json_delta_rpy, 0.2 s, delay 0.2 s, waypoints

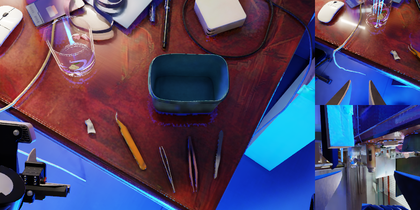R 239 -301 101, 96 1 -27, 0 100 4, 88. L 308 178 81, 75 -4 -66, -7 -100 -3, 23. Camera 159 -5 689, 36 -3 -93, 1 -100 4

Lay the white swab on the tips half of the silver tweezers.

{"left": {"position": {"x": 48.5, "y": -76.5, "z": -21.6}, "rotation": {"roll": 0.2, "pitch": 19.7, "yaw": -0.1}, "grip": 0.27}}
